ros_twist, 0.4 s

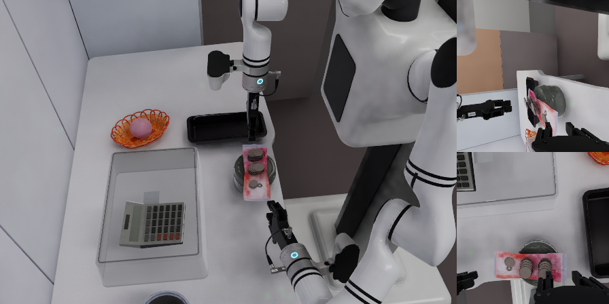R 238 -59 163, 0 6 -100, -7 -100 -6, 37. L 216 142 99, 13 -93 -33, 4 34 -94, 30. Camera 360 596 855, -6 -65 -76, -100 10 0

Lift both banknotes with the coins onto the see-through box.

right_twist: {linear: {x: 0.043, y: -0.122, z: 0.059}, angular: {x: 0.24, y: -0.01, z: 0.03}}
right_gripper: {position: 0.037}
left_twist: {linear: {x: 0.000, y: 0.000, z: 0.000}, angular: {x: 0.00, y: 0.00, z: 0.00}}
left_gripper: {position: 0.030}
